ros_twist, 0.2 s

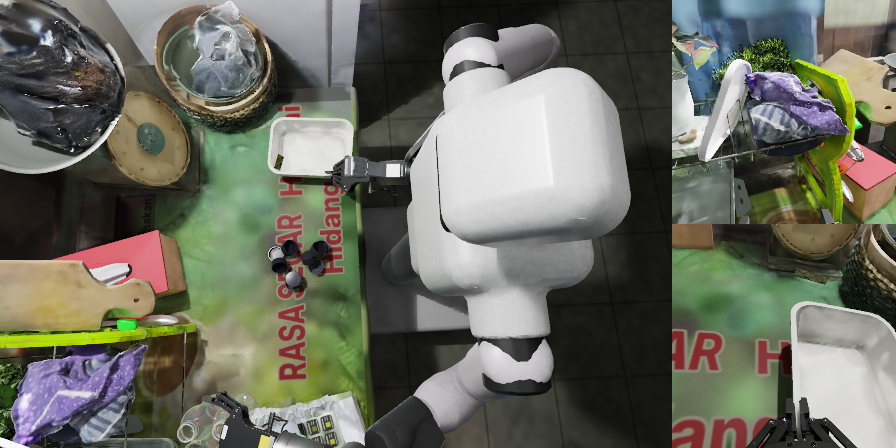R 236 -190 71, 85 -17 -49, -9 -98 19, 3. L 466 324 309, 93 -24 -27, -26 -96 -4, 70. Camera 234 142 1041, -1 -21 -98, -100 5 0

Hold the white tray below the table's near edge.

right_twist: {linear: {x: 0.000, y: 0.000, z: 0.073}, angular: {x: 0.00, y: 0.00, z: 0.00}}
right_gripper: {position: 0.000}
left_twist: {linear: {x: 0.000, y: 0.000, z: 0.000}, angular: {x: 0.00, y: 0.00, z: 0.00}}
left_gripper: {position: 0.070}
